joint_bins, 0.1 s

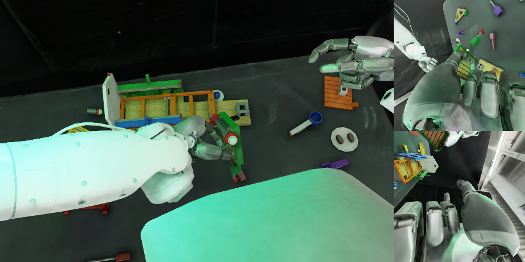R joints 66 -76 21 88 -20 29 -5, 478 -247 312, -6 99 -13, -83 2 55, 38, tips -49 -71 200, -46 -118 200, -25 -78 97, -5 -81 91, 14 -86 82. L joints 123 -29 -44 117 -6 -26 -22, 367 -37 213, -25 -65 -71, 82 25 -51, 23, tips -46 78 195, -45 111 195, -27 76 99, -5 78 94, 13 84 84. Camera 159 60 799, 41 -7 -91, -17 -98 0

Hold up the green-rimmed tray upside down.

128 128 128 128 128 128 128 109 128 128 128 128 128 128 128 128 128 128 128 128 128 128 128 112 130 128 123 118 121 130 20 128 128 128 128 128 128 128 128 128 128 128 128 128 128 128
